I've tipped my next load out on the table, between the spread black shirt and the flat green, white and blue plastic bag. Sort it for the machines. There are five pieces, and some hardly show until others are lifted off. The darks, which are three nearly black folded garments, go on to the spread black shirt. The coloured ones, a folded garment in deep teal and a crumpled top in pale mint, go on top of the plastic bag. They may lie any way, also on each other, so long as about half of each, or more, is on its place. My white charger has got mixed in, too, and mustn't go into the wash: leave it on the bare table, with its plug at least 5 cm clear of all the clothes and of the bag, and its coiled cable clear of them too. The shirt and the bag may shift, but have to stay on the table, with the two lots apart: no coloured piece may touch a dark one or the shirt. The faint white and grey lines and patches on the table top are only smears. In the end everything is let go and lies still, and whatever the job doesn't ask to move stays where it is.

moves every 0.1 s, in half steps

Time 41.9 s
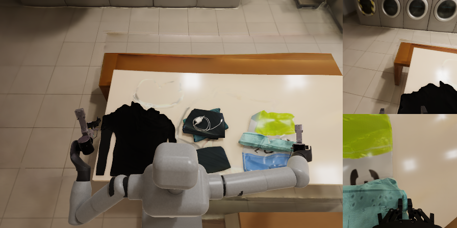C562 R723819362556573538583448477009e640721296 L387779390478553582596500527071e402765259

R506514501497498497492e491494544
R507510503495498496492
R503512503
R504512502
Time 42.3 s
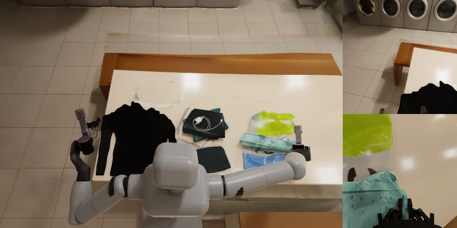C562 R725822361558573537582446478009e638721302 L387779390478553582596500527071e402765259

R502510505501498498492
R502510505e490506531
R500508504498500499492e491502529
R500504504496498498527
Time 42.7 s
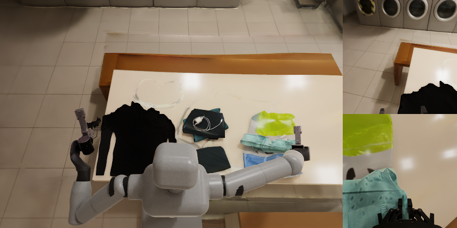C562 R726824361559573536581445479011e637722306 L387779390478553582596500527071e402765259

R497502505500500500527
R497500505502500501521
R497500507502498501505
R495500506
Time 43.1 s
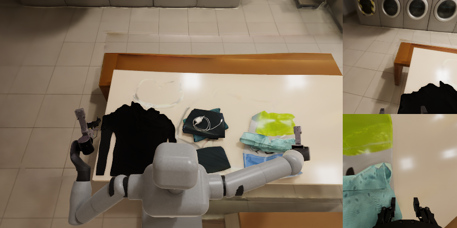C562 R726824361559572536581445479034e637722306 L387779390478553582596500527071e402765259

R496500505
R497500505
hold
hold
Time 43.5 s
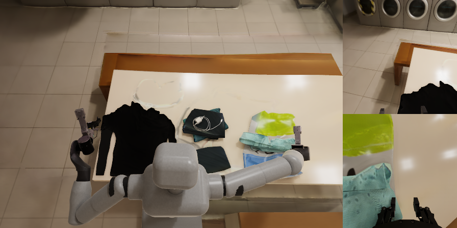C562 R725824362558572537581445479034e637721306 L387779390478553582596500527071e402765259

hold
hold
R487474499498492504500
R478450494496484505500
R484460497502492505500
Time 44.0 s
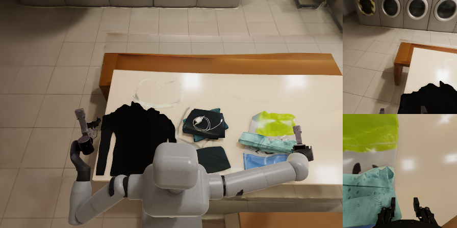C562 R723819360555575538583446487034e639716299 L387779390478553582596500527071e402765259

R472466513506490507505
R462466500500484504505
R441446490500476509500e482400511
R420428483496468509506e467372524
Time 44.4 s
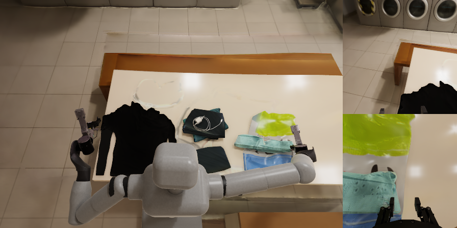C562 R712812361544577545587451499040e637705296 L387779390478553582596500527071e402765259

R415418469492464507506e460374510
R411428470491466509509
R411434472491466509506
R421442476494470508508e469432468
